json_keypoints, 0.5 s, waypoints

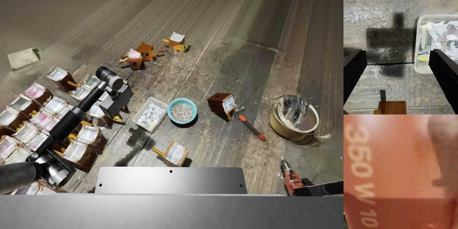R 208 -631 76, -1 1 -100, 16 -99 -1, 73. L 568 249 226, -1 0 -100, 87 -50 0, 48. Base. Camera 149 -3 967, 49 0 -87, 0 -100 0
{"right": {"points": [209.5, -632.1, 196.0, 200.4, -585.4, 76.3, 215.8, -677.5, 75.7]}, "left": {"points": [568.4, 249.2, 346.2, 597.1, 232.2, 226.0, 538.4, 266.1, 226.3]}, "base": [0.0, 0.0, 0.000]}

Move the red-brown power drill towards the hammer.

{"right": {"points": [222.3, -623.2, 196.2, 218.6, -596.0, 76.5, 226.1, -647.9, 75.9]}, "left": {"points": [568.4, 248.9, 346.0, 596.9, 232.0, 225.9, 538.3, 265.9, 226.2]}}
